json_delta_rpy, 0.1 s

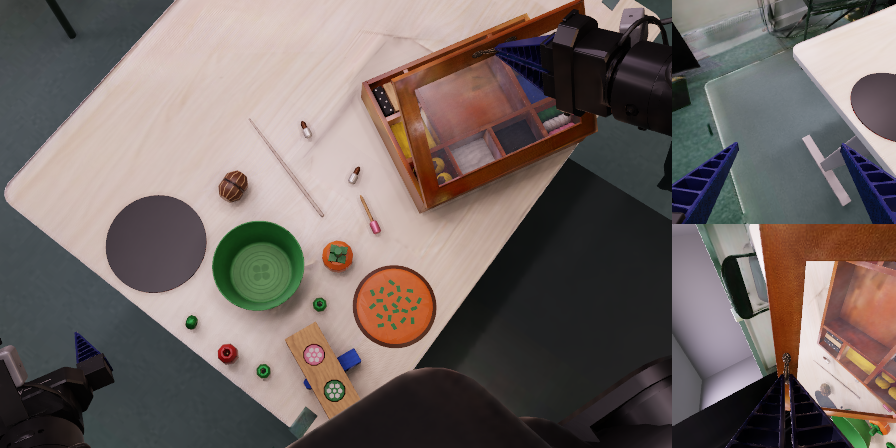R 419 -435 206, 82 27 -50, -54 7 -84, 7. L 431 231 86, 79 -10 -60, -15 -99 -3, 103. Camera 136 -16 1105, 23 -14 -96, -54 -84 0

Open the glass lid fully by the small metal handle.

{"right": {"position": {"x": -8.2, "y": 1.0, "z": 3.4}, "rotation": {"roll": -0.1, "pitch": -2.8, "yaw": 0.6}, "grip": 0.02}}
